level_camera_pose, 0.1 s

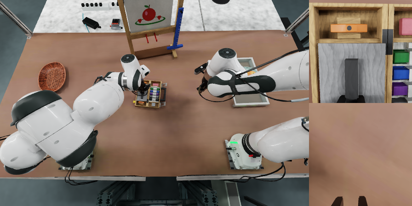R 307 812 402, 1 100 0, 83 0 56, 19. L -100 877 428, 11 99 -2, 99 -11 -10, 14. Camera 928, -1 93 36, 100 1 0
R577703351501600500583500556019 L475719357511599498599489490014

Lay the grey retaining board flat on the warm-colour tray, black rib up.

R577703351501600500582500557020 L475721358512599499599488490000
